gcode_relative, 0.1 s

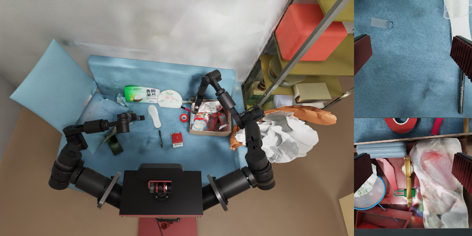R 583 -198 178, 6 7 -100, 99 -16 5, 85. L 481 230 166, 39 -3 -92, 17 -98 10, 84. Camera -178 -43 1491, 46 -1 -89, 0 -100 2

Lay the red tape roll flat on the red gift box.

T1 G91 G1 X-1.5 Y22.6 Z-15.7 A0.0 B-0.8 C-0.3 S85.6
T2 G91 G1 X0.0 Y0.0 Z0.0 A0.0 B0.0 C0.0 S85.2
